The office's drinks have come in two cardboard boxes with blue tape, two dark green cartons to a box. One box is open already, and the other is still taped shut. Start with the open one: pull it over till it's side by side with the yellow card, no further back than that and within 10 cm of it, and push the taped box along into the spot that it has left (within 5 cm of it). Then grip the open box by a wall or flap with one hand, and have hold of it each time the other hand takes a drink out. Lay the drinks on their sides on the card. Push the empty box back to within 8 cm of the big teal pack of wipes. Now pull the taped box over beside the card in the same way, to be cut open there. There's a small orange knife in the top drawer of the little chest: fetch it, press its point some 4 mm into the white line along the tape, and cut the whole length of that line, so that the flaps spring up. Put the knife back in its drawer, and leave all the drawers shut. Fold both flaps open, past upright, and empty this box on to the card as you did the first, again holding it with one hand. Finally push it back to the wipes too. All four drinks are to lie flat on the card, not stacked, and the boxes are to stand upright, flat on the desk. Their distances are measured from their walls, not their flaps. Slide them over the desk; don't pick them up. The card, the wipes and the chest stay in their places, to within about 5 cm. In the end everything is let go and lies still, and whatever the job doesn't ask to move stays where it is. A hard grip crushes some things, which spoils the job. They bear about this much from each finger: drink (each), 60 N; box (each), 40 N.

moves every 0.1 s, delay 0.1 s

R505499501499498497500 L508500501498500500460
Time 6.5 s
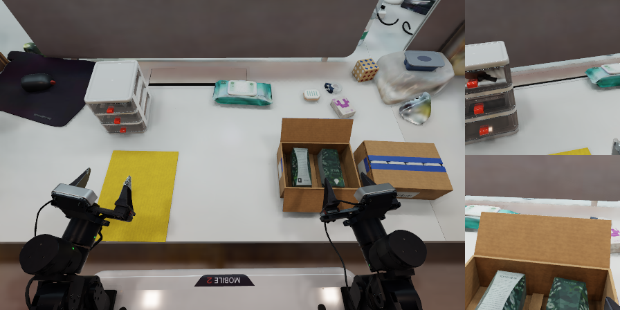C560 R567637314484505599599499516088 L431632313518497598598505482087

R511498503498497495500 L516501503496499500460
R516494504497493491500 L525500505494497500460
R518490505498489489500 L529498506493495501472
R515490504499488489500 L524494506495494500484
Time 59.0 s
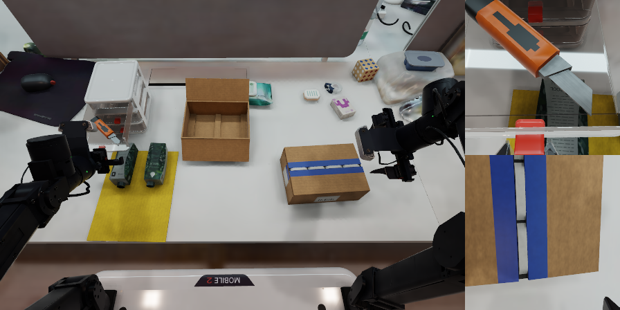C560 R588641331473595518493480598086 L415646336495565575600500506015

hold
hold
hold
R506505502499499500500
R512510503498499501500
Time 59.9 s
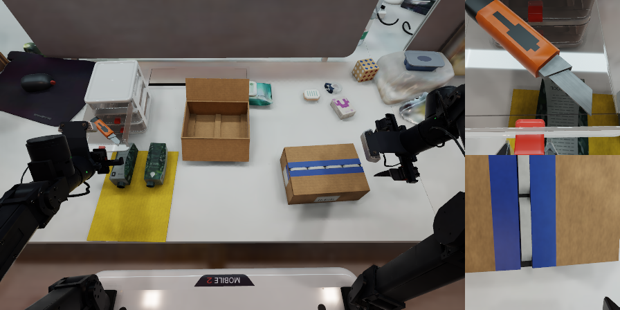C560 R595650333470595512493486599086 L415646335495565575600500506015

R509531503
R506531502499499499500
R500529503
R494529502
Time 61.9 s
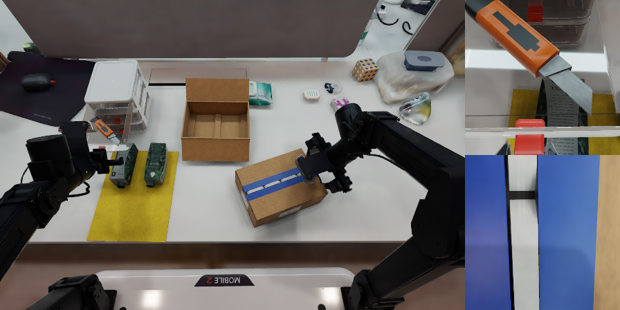C560 R559667330472596505467486593086 L415646335495565575600500506015

R471498486499507503500
R469499487499508503500 L500499500500500500524
R467499486500510502500 L500499500500500500524
R471498489500508503500 L499502499499499500516
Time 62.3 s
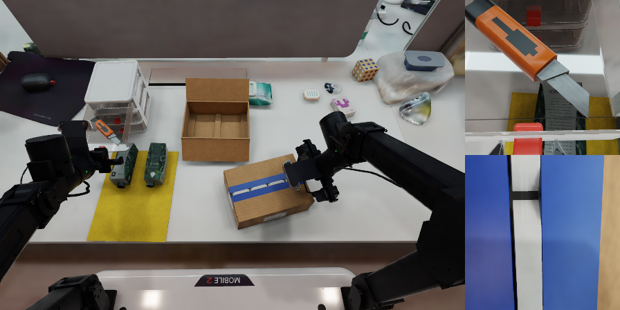C560 R548667324473596507475487596086 L415645336496564577600500505036

R470497489499508504500 L499505498
R467498488500510503500 L499505498
R469498490500508504500 L499504498
R468498492500509504500 L499496495
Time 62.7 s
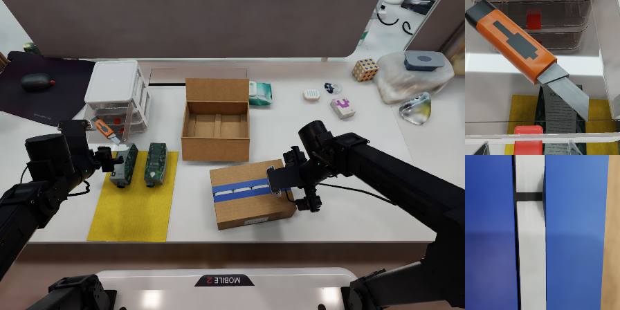C560 R538667319473596508484487598087 L415645336495564577600500506038

R465498492500510503500 L500488492
R470497494501508504500 L500488495
R472496496501508504500 L500483495498498499500
R472497497501508502500 L499477493496497499500
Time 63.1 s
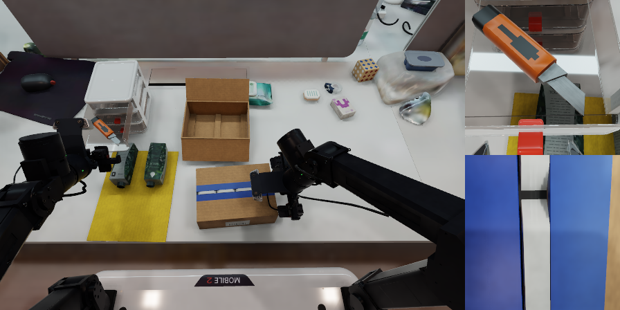C560 R530668316475596510494488599087 L415641334495566575600500506038

R473497498501507503500 L498481499492492497500
R479497501501505504500 L498493506488488495500
R492493503502503504500 L497503510485485494500
R499490504502502504500 L496503511485484493500
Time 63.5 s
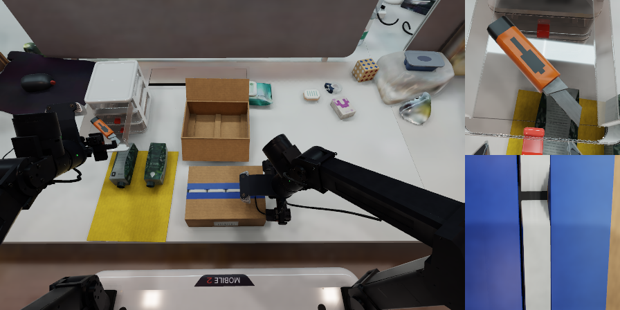C560 R524668314475596511499488599087 L415635337490574566598496518038

R505481504502501508492 L496503512486484493500
R511476503501500511492 L496503512486484493500
R512473502500499515484 L496503512485484494500
R510473501499498518484 L496503511485484494500
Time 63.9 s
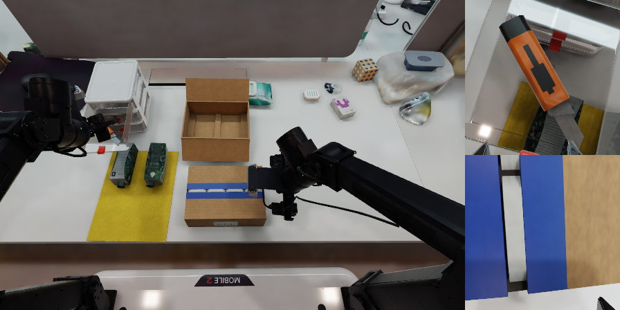C560 R528659315462592512503488599074 L413635344486585550592493538038

R508475502499498521484 L496504510485484494500
R507476502500498521484 L496505510485484493500
R507482503500497521484 L496505510484484494500
R507487505500497522484 L496505510484484494500
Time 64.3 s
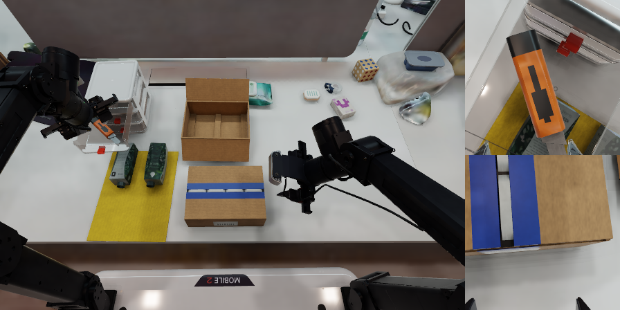C560 R532651317440579510506491599050 L412635351485594532582494556038

R508490506500497522484 L497506508484485493500
R507491507501497522484 L496506507484485493500
R507490507501498522484 L498504503487488495500
R508491506500498522484 L499504499490491496500
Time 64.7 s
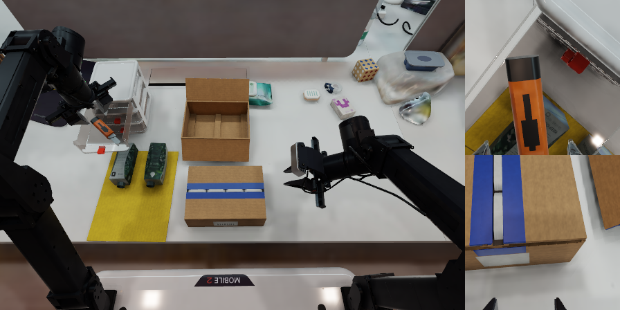C560 R536648320420560509507495600026 L411637357489598514571498571038

R508491506500498522484 L500501496494495498500
R507490506501498520487 L500501495496498499500
R504490504502498515490 L500500495
R503492503502498512492 L500500496
